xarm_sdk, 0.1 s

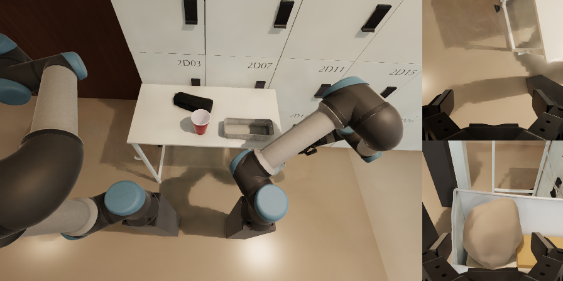R 398 -523 -113, -9 85 -53, 100 10 -1, 85. L 339 549 265, 8 -2 -100, -24 -97 0, 85. Camera -149 -33 929, 47 0 -88, 3 -100 2
right.set_servo_cartesian([397.9, -522.8, -113.3, -179.3, -58.2, 94.9])
right.set_gripper_position(848)
left.set_servo_cartesian([339.0, 548.6, 265.5, -179.9, -4.5, -14.2])
left.set_gripper_position(849)

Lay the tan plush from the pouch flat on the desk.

right.set_servo_cartesian([397.0, -521.6, -114.1, -179.2, -58.2, 94.8])
right.set_gripper_position(847)
left.set_servo_cartesian([338.8, 548.5, 265.3, -179.9, -4.5, -14.1])
left.set_gripper_position(850)
